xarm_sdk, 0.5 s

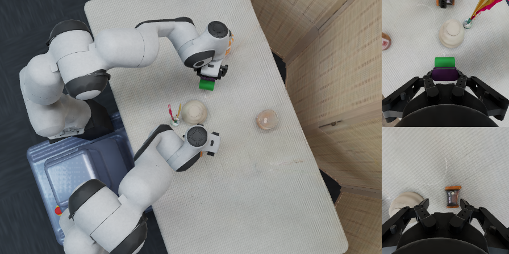R 448 -63 54, 1 1 -100, -59 -81 -1, 85. L 597 173 110, -11 -17 -98, -85 53 0, 59. Camera 393 -141 1495, 4 10 -99, 93 -37 0
right.set_servo_cartesian([448.4, -63.0, 54.0, -179.4, -0.1, -36.0])
right.set_gripper_position(849)
left.set_servo_cartesian([596.7, 173.3, 109.9, 179.7, -12.0, -122.2])
left.set_gripper_position(590)

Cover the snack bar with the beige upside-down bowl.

right.set_servo_cartesian([475.6, 14.8, 88.7, -180.1, 0.2, -39.8])
right.set_gripper_position(846)
left.set_servo_cartesian([596.8, 173.5, 109.8, 179.7, -11.9, -122.1])
left.set_gripper_position(188)
